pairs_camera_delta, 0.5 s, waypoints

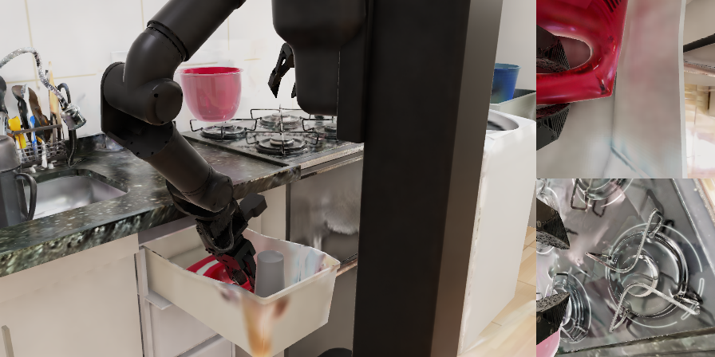R 47 -248 1574, -24 71 66, -91 7 -41, 52. L -38 264 1254, 28 73 62, 77 21 -60, 35. Camera 668, 0 -95 -31

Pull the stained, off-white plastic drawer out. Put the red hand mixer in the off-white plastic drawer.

R: position x=+0 y=+0 z=+0 rotation rx=+0.1 ry=+0.0 rz=-0.1 grip=-1 | L: position x=+4 y=-1 z=+0 rotation rx=+0.0 ry=+0.3 rz=-0.4 grip=-35
